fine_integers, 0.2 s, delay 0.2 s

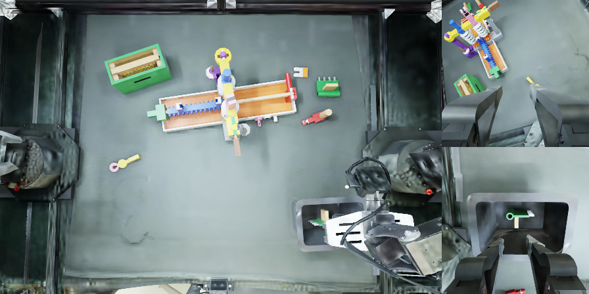R -123 -268 139, -3 -1 -100, -7 100 -1, 29. L 11 308 320, 0 -68 -73, -92 28 -27, 32. Camera -5 -7 717, 7 1 -100, 1 -100 0
-12268,-26778,13884,1097,-31140,163,2942,1121,30850,32026,14348,-21653,8535,3170

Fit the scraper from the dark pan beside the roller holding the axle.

-12028,-26759,12399,1144,-31326,-20,2840,1125,30860,32019,14349,-21645,8543,3190
